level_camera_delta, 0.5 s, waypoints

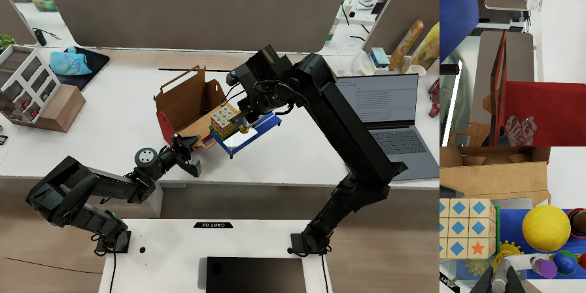R 79 534 440, -29 86 41, 79 -2 61, 12. L -62 703 466, 73 -1 68, 3 100 -2, 3. Camera 869, 1 85 53, 100 -2 0

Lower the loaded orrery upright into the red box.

R470490498503486505488 L550500460502503501497
